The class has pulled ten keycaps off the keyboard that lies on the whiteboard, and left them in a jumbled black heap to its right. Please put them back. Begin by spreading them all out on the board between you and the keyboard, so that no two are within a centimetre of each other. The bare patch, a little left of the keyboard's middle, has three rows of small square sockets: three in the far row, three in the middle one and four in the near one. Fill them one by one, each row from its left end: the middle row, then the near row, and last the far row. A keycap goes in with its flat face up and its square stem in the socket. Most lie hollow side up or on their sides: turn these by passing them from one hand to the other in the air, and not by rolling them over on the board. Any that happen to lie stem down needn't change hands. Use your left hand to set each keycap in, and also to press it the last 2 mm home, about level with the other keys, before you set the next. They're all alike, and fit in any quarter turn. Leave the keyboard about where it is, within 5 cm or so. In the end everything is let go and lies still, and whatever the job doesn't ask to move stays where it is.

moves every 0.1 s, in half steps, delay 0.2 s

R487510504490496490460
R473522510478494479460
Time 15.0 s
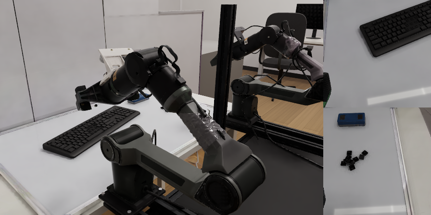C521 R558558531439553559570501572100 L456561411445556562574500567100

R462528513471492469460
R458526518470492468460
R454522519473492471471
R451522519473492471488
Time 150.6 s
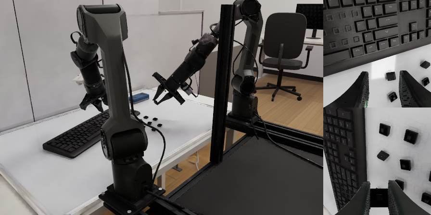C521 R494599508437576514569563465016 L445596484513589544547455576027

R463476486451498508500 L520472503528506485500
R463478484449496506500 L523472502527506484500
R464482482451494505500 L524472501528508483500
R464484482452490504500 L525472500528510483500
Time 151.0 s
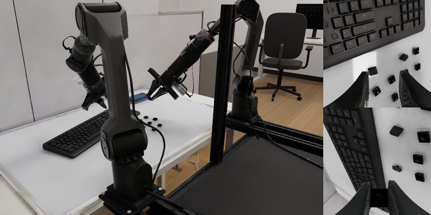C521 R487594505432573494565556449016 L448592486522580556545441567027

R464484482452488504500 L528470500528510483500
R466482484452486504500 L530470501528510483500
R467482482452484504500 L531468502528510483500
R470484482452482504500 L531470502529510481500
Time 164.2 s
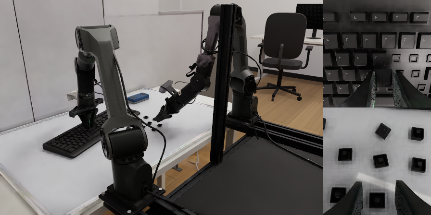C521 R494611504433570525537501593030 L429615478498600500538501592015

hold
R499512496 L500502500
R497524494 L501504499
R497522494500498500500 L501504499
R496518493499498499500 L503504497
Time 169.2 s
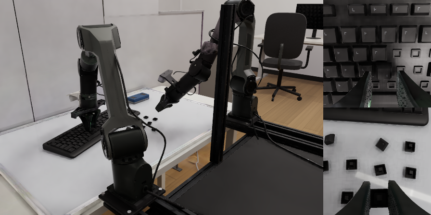C521 R494600504435571526537500593016 L430616478496600499540502592022

hold
hold
hold
R501500501469532512500 L500500500500500500478
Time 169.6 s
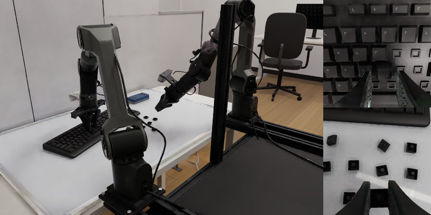C521 R494600504435571526537500593016 L430616478496600499540502592022

R501502501438566524500 L500500500500502500478
R501502501413592532500 L500500500500500500492
R501502501406600534500
R501502501404602535500
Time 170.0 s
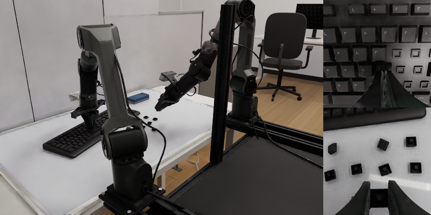C521 R495601504435571526554520582016 L430616478496600499540502592000

R500500500404602535500
R500500503434572525500
R500502503465538513500
R501502504487514504500
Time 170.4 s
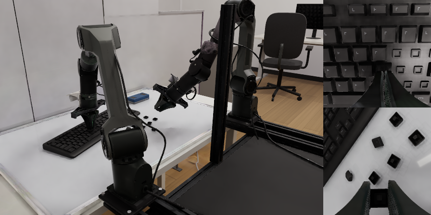C521 R496602502435571526576561522016 L430616478496600499540502592000

R503502503496506501500
hold
L496504504
L492508509
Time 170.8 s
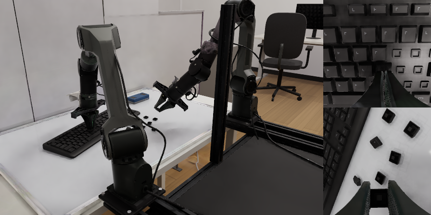C521 R496603501435571526575566507016 L430616478496600499540502592000

L494518503497500497500
L497530497494500497500
L501538490491500494500
L504538487491500494500
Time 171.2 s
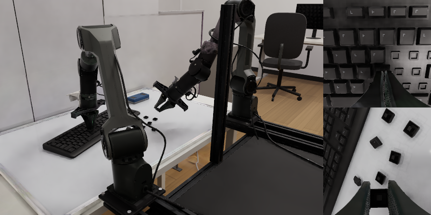C521 R496603501435571526575566506016 L430616478496600499540502592000

L503534489491500494500
L504532490493500496500
L503532489493500496500
L500516497497498497500
L499500504501498499500
L499502504
L499504501
L499504501
L497504503
L497504503
L499504501
L499504501
L499504501
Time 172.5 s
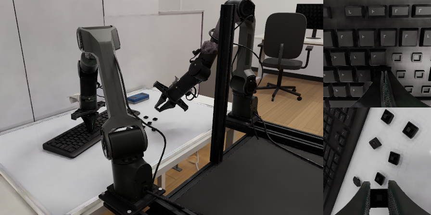C521 R496603501435571526575566506016 L430617478497600498540503592000

L500504500
L501504499
L501504499
L501504499
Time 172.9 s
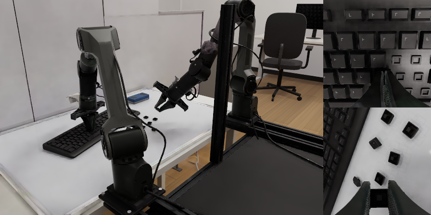C521 R496603501435571526575566506016 L430617478497600499540502592000

L501504499
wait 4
R492494500486504500500 L503480500508504497527
R483488500470508502500 L504458501518506493527
R475482498458510503500 L511444503527508487518
R469478492452510504500 L517432508535508487500
R464474488449508504500 L521432512539510488500
R464472488449508504500 L528436514541510487500
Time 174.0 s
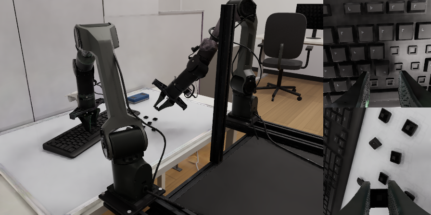C521 R495602502436575519575566493016 L431614478503600506542493591026

R463470489448506505500 L533440515541510487500
R463468489448506505500 L536442515541510487500
R462468488448504505500 L538444515541510487500
R459464488448502505500 L538444515541508487500
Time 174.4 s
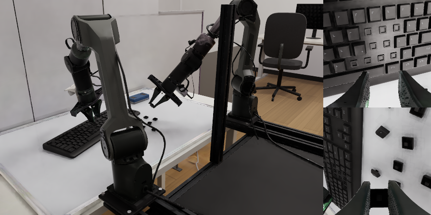C521 R490600501436577503573562472016 L436607481514596526544471585026

R459464488448500505500 L540444514541508487500
R462468488448498505500 L540444514539508488500
R464470488448496505500 L540444514541508489500
R463468489448494505500 L540444514541508489500
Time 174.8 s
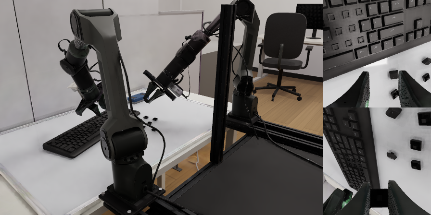C521 R485595500434574485571553454016 L444600484525587543544450575026

R460466489448492505500 L540446514542508488500
R460464489446492506500 L541446512541510487500
R462466488446490506500 L543446511541510487500
R462464488446488506500 L548444511539512485500
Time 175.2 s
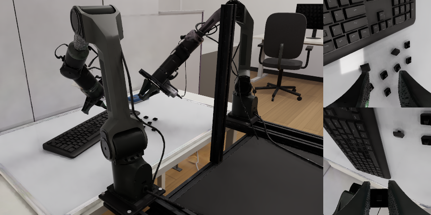C521 R480592499434567465571540443016 L450594487533574559542432561026

R462464488449486506500 L548446511539512485500
R466466489452486506500 L545448511535510487500
R473470491462488505500 L538456509530508490500
R476474488472490506500 L533466509523506494500
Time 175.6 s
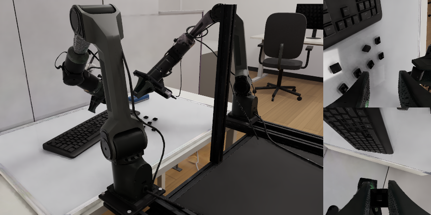C521 R474589497436554446574526438016 L457588490541558570538419545026

R477478486477492506500 L530474509518506495500
R479482488482494505500 L527478509513506496500
R479482488483496506500 L531482511511506494500
R480482489483496506500 L531488511510506496500
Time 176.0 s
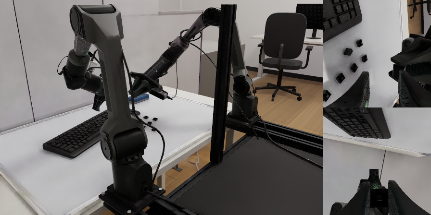C521 R472587495439546436577518439016 L459584493544549576536413535026

R479482488483494506500 L530488509510506496500
R480480486485494504500 L528490508510506496500
R484480490487496504500 L524490504507506496500
R490480493490498504500 L521490501504506496500
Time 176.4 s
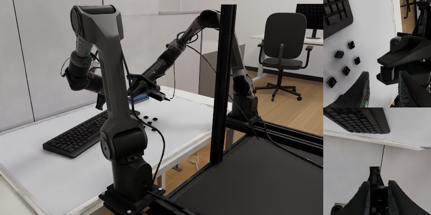C521 R469587494440543432579515440016 L462583495545545577535412531026

R491482494492498506500 L520490497503506497500
R493482493493498504500 L517490497503506497500
R493482496493500504500 L517490497503504497500
R493482496493500504500 L517490497503504497500
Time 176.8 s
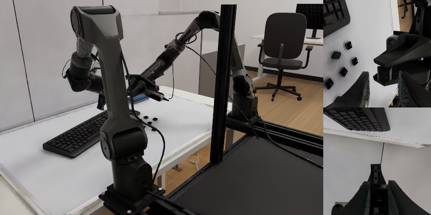C521 R469587494440542431579514440016 L462583496545544578534411530026

R493486496493500504500 L514492497
R497490497 L508492497
R499496499 L504492499
L501494499
